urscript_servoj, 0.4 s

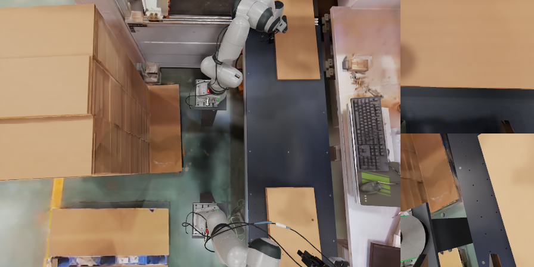R joints 19 8 -39 -104 15 76 -93, 426 -530 343, -44 37 -82, 81 -24 -54, 57. L joints 64 36 -14 -117 -1 159 51, 416 909 10, 19 0 -98, 4 -100 1, 81. Camera -114 -91 1513, 0 15 -99, 100 2 0
servoj([0.3231, 0.1326, -0.6812, -1.8161, 0.2616, 1.3346, -1.6235]) # right
rq_move(92) # right
servoj([1.1142, 0.6297, -0.2403, -2.0479, -0.0209, 2.7753, 0.8947]) # left
rq_move(23) # left

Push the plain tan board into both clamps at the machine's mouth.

servoj([1.1145, 0.6375, -0.2492, -2.0428, -0.0296, 2.7936, 0.9172]) # left
rq_move(25) # left
